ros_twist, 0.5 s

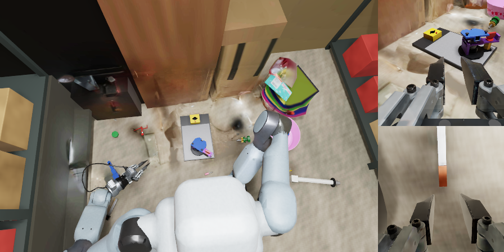R 128 -151 99, 0 0 -100, 99 -12 0, 29. L 312 261 230, 59 -76 -29, -79 -61 1, 19. Camera 51 38 1493, 34 -2 -94, -11 -99 -1

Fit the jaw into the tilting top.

right_twist: {linear: {x: -0.010, y: 0.005, z: -0.068}, angular: {x: 0.00, y: 0.02, z: -0.02}}
right_gripper: {position: 0.029}
left_twist: {linear: {x: -0.002, y: -0.001, z: 0.000}, angular: {x: 0.00, y: 0.00, z: 0.00}}
left_gripper: {position: 0.020}
